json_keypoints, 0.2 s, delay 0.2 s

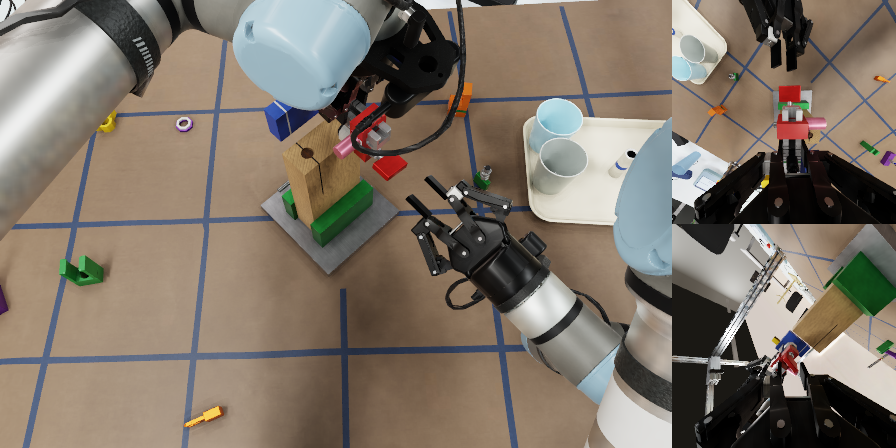R 468 -114 244, 73 66 18, -43 64 -63, 30. L 555 -24 308, 12 11 -99, -67 74 0, 27. Camera 170 -22 809, 41 3 -91, -2 -100 -4
{"right": {"points": [380.4, -193.7, 222.4, 478.5, -130.2, 259.5, 456.8, -98.1, 228.0]}, "left": {"points": [541.4, -36.6, 426.0, 539.6, -6.2, 307.6, 571.1, -41.2, 307.5]}}

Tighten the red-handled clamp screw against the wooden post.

{"right": {"points": [385.5, -183.8, 203.1, 477.1, -107.6, 232.2, 469.2, -96.3, 183.8]}, "left": {"points": [541.3, -36.5, 426.0, 548.6, -16.2, 307.5, 562.1, -31.2, 307.5]}}
